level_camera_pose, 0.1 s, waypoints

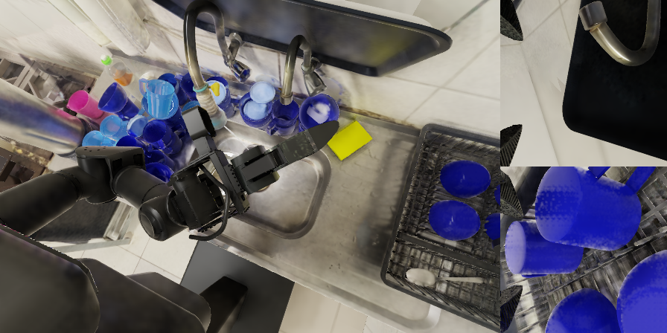R 579 650 83, 46 80 39, -63 -2 78, 80. L 82 320 142, 91 -13 40, -1 -95 -30, 95. Camera 866, -16 95 26, 99 16 0
R645662271546580539437498578080 L521580286591487540499405470095

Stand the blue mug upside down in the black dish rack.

R645652271546579540437498578095 L521580285591486540499405470094
